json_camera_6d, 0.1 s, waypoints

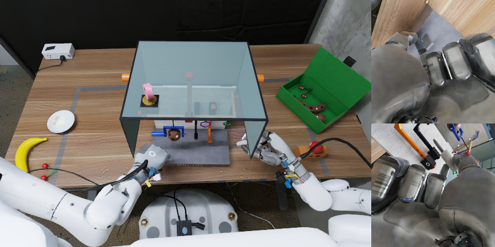R 184 62 749, -99 2 16, -4 93 -37, 11, tips -57 -154 226, -56 -172 226, -28 -145 132, -7 -147 129, 13 -153 122. L -84 157 832, -12 39 91, 13 -91 41, 0, tips -58 164 211, -61 170 214, -33 152 123, -12 153 120, 8 160 113. Camera 868, 0 -51 -86
{"right": {"position": [0.184, 0.062, 0.749], "rotation": [0.160, 0.373, 0.914, -0.040, 0.927, -0.372], "gripper": 0.011, "thumb": [-0.057, -0.154, 0.226], "index": [-0.056, -0.172, 0.226], "middle": [-0.028, -0.145, 0.132], "ring": [-0.007, -0.147, 0.129], "little": [0.013, -0.153, 0.122]}, "left": {"position": [-0.084, 0.157, 0.832], "rotation": [-0.984, -0.166, -0.063, 0.126, -0.905, 0.405], "gripper": 0.000, "thumb": [-0.058, 0.164, 0.211], "index": [-0.061, 0.170, 0.214], "middle": [-0.033, 0.152, 0.123], "ring": [-0.012, 0.153, 0.120], "little": [0.008, 0.160, 0.113]}}

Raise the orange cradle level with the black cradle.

{"right": {"position": [0.187, 0.062, 0.750], "rotation": [0.111, 0.446, 0.888, -0.087, 0.895, -0.438], "gripper": 0.000, "thumb": [-0.057, -0.154, 0.227], "index": [-0.056, -0.172, 0.226], "middle": [-0.028, -0.145, 0.132], "ring": [-0.007, -0.147, 0.129], "little": [0.013, -0.153, 0.122]}, "left": {"position": [-0.070, 0.162, 0.832], "rotation": [-0.968, -0.243, -0.066, 0.205, -0.913, 0.352], "gripper": 0.000, "thumb": [-0.058, 0.164, 0.211], "index": [-0.061, 0.170, 0.214], "middle": [-0.033, 0.152, 0.123], "ring": [-0.012, 0.153, 0.120], "little": [0.008, 0.160, 0.113]}}
